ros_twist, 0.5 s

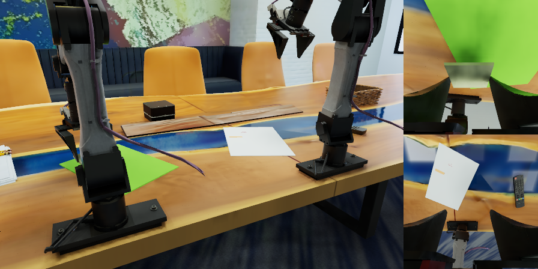R 276 -358 308, 46 -1 -89, 1 -100 1, 87. L 271 320 62, -2 0 -100, 24 -97 -1, 78. Camera -490 343 363, 85 -40 -33, -43 -90 0

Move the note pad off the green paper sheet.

right_twist: {linear: {x: 0.000, y: 0.000, z: 0.000}, angular: {x: 0.00, y: 0.00, z: 0.00}}
right_gripper: {position: 0.087}
left_twist: {linear: {x: -0.071, y: 0.189, z: -0.051}, angular: {x: -0.01, y: 0.01, z: -0.01}}
left_gripper: {position: 0.067}
